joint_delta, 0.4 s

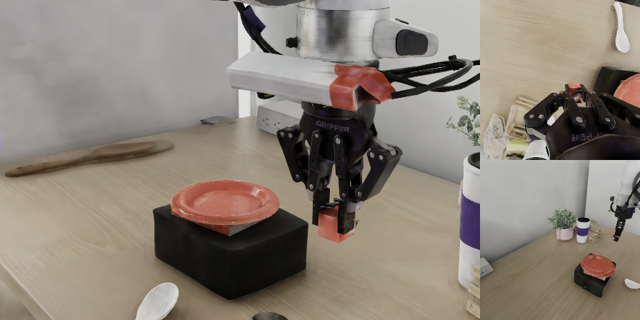R joints 2 20 -9 -116 5 136 -21, 596 -73 137, -1 0 -100, -18 98 0, 28. Camera 103 -537 426, 59 74 -32, 78 -62 0

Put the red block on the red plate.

R547482515488493496600472
